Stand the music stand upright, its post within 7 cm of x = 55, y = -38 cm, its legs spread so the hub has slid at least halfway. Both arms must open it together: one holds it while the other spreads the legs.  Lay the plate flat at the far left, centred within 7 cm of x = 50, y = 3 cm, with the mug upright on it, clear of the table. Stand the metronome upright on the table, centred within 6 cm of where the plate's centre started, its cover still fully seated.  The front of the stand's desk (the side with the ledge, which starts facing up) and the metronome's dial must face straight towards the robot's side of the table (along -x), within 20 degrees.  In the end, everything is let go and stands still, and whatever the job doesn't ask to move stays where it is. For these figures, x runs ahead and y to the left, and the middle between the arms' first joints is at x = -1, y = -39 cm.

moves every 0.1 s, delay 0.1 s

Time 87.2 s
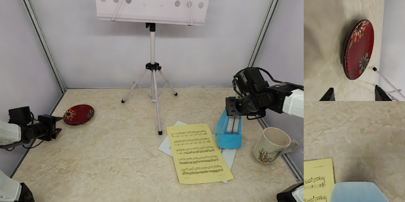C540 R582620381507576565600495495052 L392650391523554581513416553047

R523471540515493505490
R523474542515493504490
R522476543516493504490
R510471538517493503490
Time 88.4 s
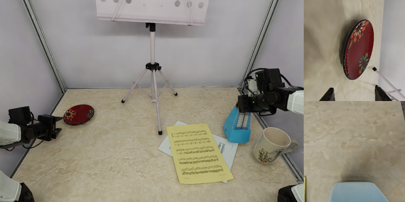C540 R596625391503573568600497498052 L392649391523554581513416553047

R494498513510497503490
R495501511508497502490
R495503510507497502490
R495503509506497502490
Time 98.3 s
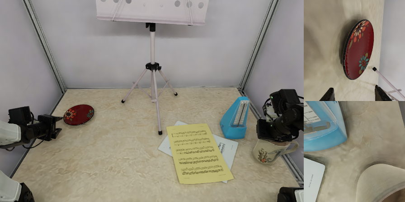C540 R606638360509589544598500479009 L392649391523554581513416553047

R501485499500501500492
R501470500502501500492
R501456500
R502443504507501499492
R499435509510500498492
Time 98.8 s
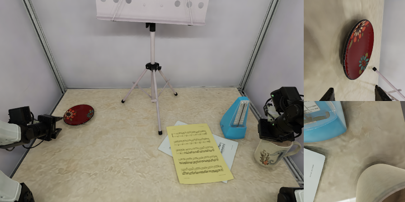C540 R605635357508592539598500478009 L392649391523554581513416553047

R496434509512499498492
R483446502511497498492
R472457496509495498492
R464469492508494497492
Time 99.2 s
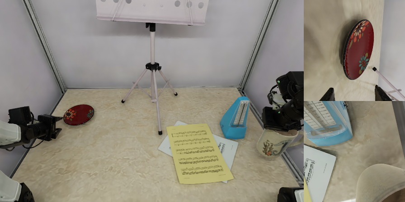C540 R602622357507591542598501481009 L392649391523554581513416553047

R464473491508496498492
R467473494510498497492
R468471497511499498492
R468470500512500498492
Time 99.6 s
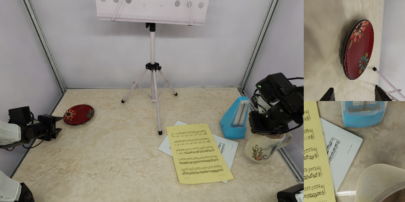C540 R587621351501592539600501495009 L392649391523554581513416553047

R467471503512500499492
R466474504511500498492
R465476505510500499492
R464475505510499499492
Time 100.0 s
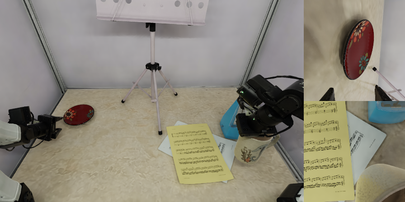C540 R574618348499592539600500504009 L392649391523554581513416553047

R464475506511499500492
R463475506511498500492
R462476506511498501492
R461476507510497501492
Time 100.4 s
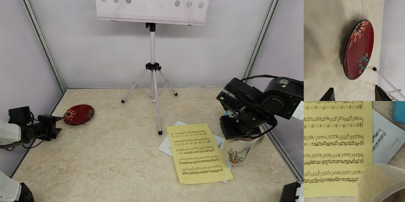C540 R560617345496592539599499512009 L392649391523554581513416553047

R460477508510497501492
R460477508510496501492
R459477507510495502492
R459478507510495502492
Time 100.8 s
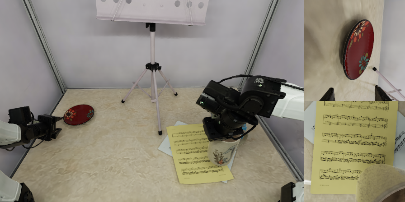C540 R548617344494592538598499518009 L392649391523554581513416553047

R458478507510494503492
R456479508510494503492
R455479508510493503492
R453479508510493504492
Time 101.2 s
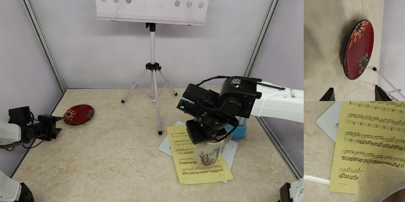C540 R533617342491593537596498528009 L392649391523554581513416553047

R452480508510493504492
R452481507510492505492
R452482506509491505492
R451483506509490505492
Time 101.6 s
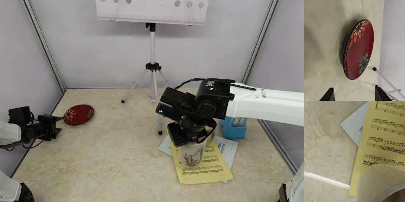C540 R520618341489593536593497535009 L392649391523554581513416553047

R450484505509489505492
R449486503508488506492
R449488501507488506492
R450489500507487506492
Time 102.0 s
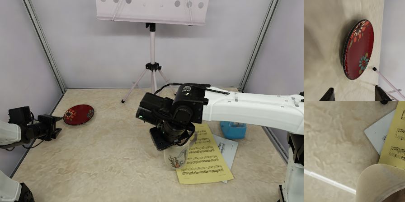C540 R506621340486593535590496544009 L392649391523554581513416553047

R449489500506487507492
R456497500506489507492
R464504501506491507492
R475498503506494507492
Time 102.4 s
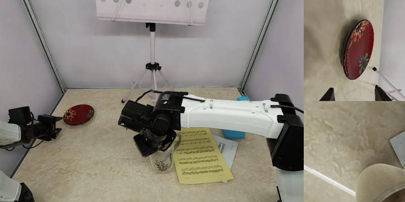C540 R494627339483593533585496553009 L392649391523554581513416553047

R483500504506496507492
R488502505506497507492
R490506505506498506492
R490502505506498506492
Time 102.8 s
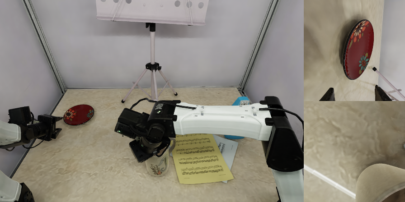C540 R491634339482593533583497555009 L392649391523554581513416553047

R488494506507498508492
R486491507507498508492
R488492506506498507492
R500500500500500500492
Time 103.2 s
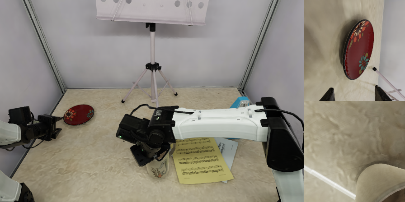C540 R491638338482593533583497555009 L392649391523554581513416553047

R500500500
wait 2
R501501497502500502492
R503501496503500503492
R505502495505500505492 L513497495501506504500
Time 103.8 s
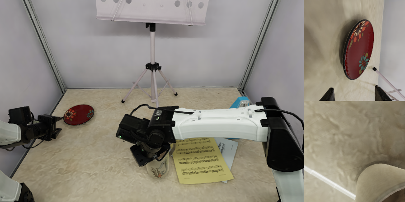C540 R491638338481593533583497555009 L392649391523554581513416553047

R506503496506500506492 L525493490503513508500
R505503497505500505534 L536489485504519512500
R503503498503501503534 L545489481504524514500
R501487500503501504529 L548494478502525514500
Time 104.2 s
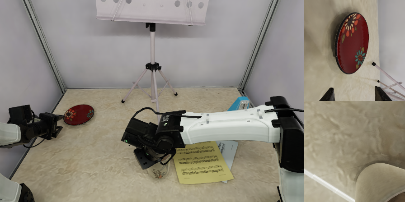C540 R493639337478591536583498556027 L397645390526552581524415547047

R497466501504501507500 L547498475501526514500
R496451502505501510500 L546500473500526514500
R496437502506501512500 L545500473500526515500
R502430503506502513500 L544499473501526515500
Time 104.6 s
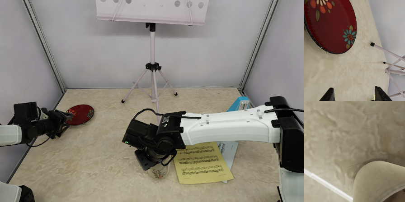C540 R494638337478591536583498556042 L409640386537552577545417535047

R510430504506504512500 L544497474501526515500
R526445507505507508500 L542494476502525515500
R538460510505510505500 L541490478503525515500
R547472513504513503500 L539486481504525516500
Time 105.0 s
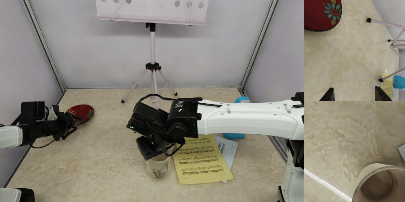C540 R495622337470587539583505555042 L422638379548556567562424520047

R554482516504515501500 L537485482505524516500
R555486519503516501500 L536487481505523517500
R554486518504515501500 L535489480504523517500
R552485517504515501500 L534490480504522518500
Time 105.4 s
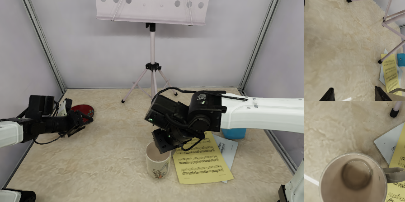C540 R508619340473587542589505546042 L434632373556559558573432498047

R552485516504515501500 L533489482505522518500
R552485516504515501500 L533490482505522518500
R554488516503515501500 L533491481505522518500
R554489515503515500500 L532493482505521518500
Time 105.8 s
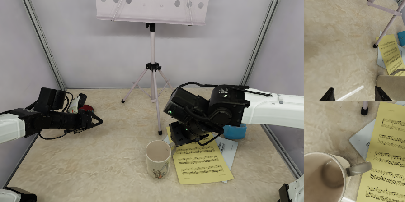C540 R522616344478586546594506535042 L446626368560564548579443476047

R554489515503514500500 L533496482505521519500
R553489514503514499500 L532499482504521519500
R554491513503514499500 L533499483504521520500
R554491513503514499500 L533499483505521520500
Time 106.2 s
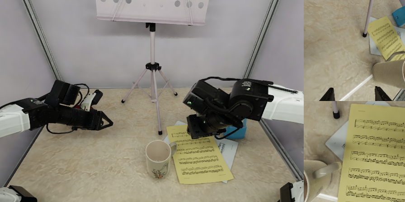C540 R536613348483586548597506523042 L457621362561569539578456455047

R554492512503514499500 L534500483505521520500
R554492512503514498500 L534502483505521519500
R552493511503513498500 L534503483506521520500
R538495507502509498500 L534504484506521520505
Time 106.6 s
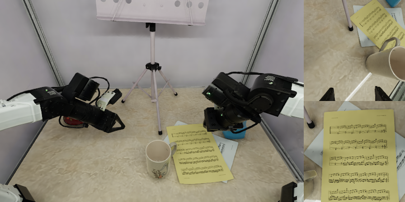C540 R548611351488586550599507511042 L468618358559575531572469438047

R524498503502504497500 L535504483506521520505
R512499500502501497500 L532506484506519519500
R508500500502500497500 L527508486505517517500
R507500500 L521510488504514516500
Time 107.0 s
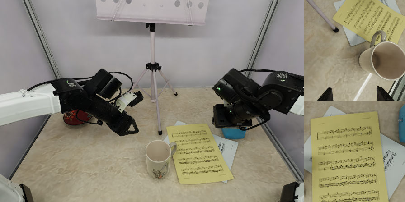C540 R556610353492585551600507503042 L482616353553582523558484420051

R507500500 L511510493503509512500
R507499500 L509509494503508511500
R506498500 L508509494502507510500
R503497501 L511507494503507509500
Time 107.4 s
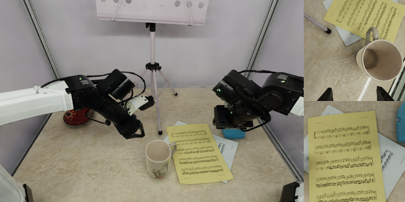C540 R557611353493585552600506503042 L487617350548585520551491414051

R502499501 L512508495502507508500
L509509494502506508500
L508508496502506508500
L509507495502505507500
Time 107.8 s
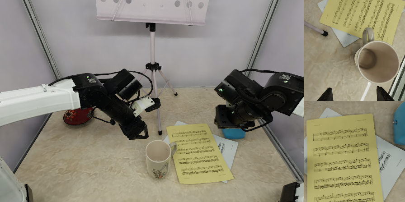C540 R558610353494584553600505503042 L490616349546587519546494411051

L509507495502505507500
L506508496501504506500
L503508497501503506500
L501508498500502505500
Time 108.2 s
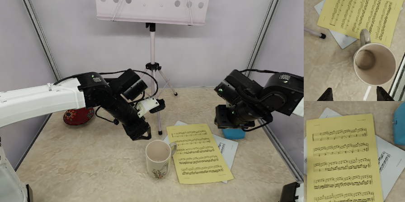C540 R558610353494584553600505503042 L493616348545588518543497410051

L500508498500501504500
L501508499500501504500
L501508499500501504500
L501508498500501504500
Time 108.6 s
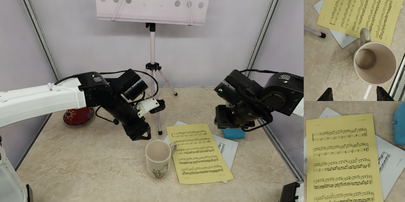C540 R558610353494584553600505503042 L492617348543588518542497409051

L501505498
hold
hold
L500498501
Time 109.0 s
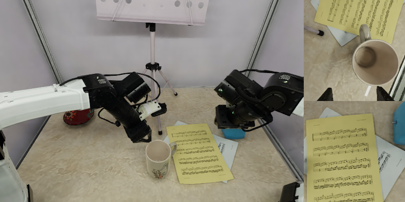C540 R558610353494584553600505503042 L493619347541590517541499409051

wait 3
L506511502
L512524504
L517534506
L519541506
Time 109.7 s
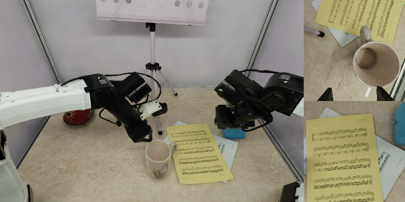C540 R558610353494584553600505503042 L494620348541590518541499409051

L516537504
L513529504
L511522504
L510520504
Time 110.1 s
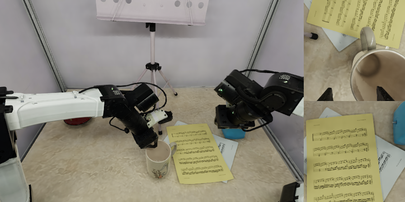C540 R558610353494584553600505503042 L498629349540590517541499409051

L507519503
L505519502
L504518501
L503518500
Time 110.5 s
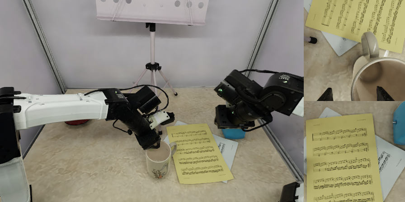C540 R558610353494585553600505503042 L500632351541589518541499409051

L503519500
L503520500
L502519500
L502516499
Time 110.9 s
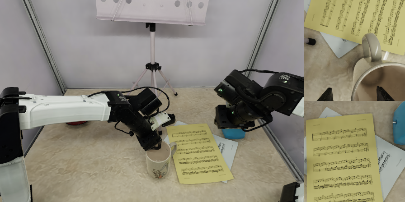C540 R558610353494585553600505503042 L501635351541589518541499409051

L500513499
L500511498
L499511498
L499511498
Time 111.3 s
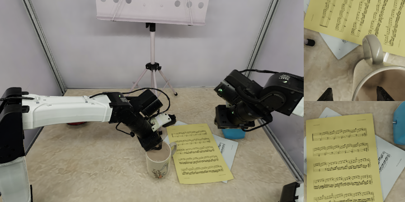C540 R558610353494585553600505503042 L502636352541589518541499409051

L499511498
L499509498
L500506499
hold
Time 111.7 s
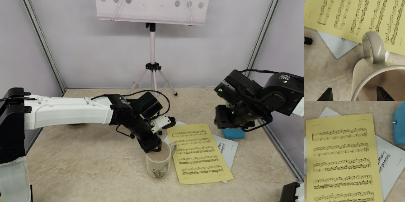C540 R558610353494585553600505503042 L501638351541590517541499409051

hold
hold
hold
hold
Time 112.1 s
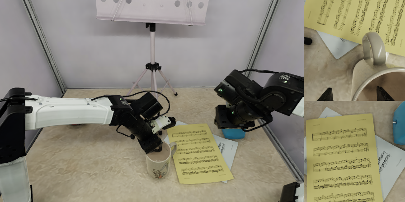C540 R558610353494585553600505503042 L502638351541589518541499409051

hold
L499500500500500500460
L499500500500500500460
L499500499500500500462
L499499500500500500487
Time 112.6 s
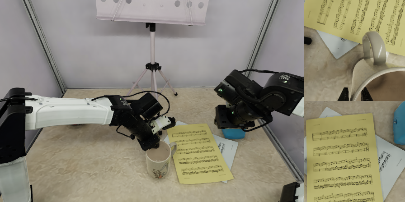C540 R558610353494585553600505503042 L502638351541590517542499409013

L499499499500500500491
L499499499500501500491
L499499499500500500491
L499485499501500498491
L500470499502501496491
L500456499503501494491
L500442500504500493491
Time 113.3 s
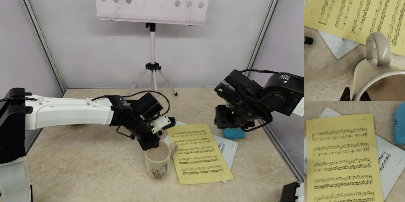C540 R558610353494585553600505503042 L501638351540590518542500409010

L498429502505500491491
L500417506506500487491
L505420507508500484491
L508428508508500484491
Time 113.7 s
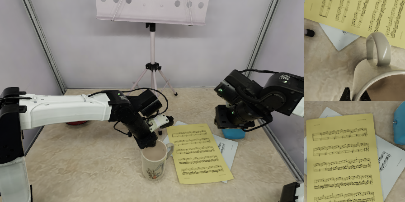C540 R558610353494585553600505503042 L498634350536592517542500409010

L498438515507499485491
L486444523506497487491
L476447530506495488491
L469446533506494487491
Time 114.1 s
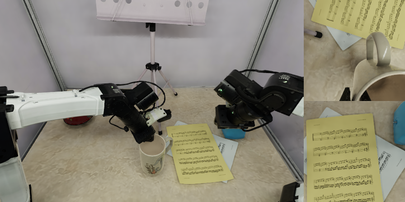C540 R558610353494585553600505503042 L495628353537591519544500410010

L468450530505495487491
L469456525504496489491
L469462523503497490491
L470465523503498490491
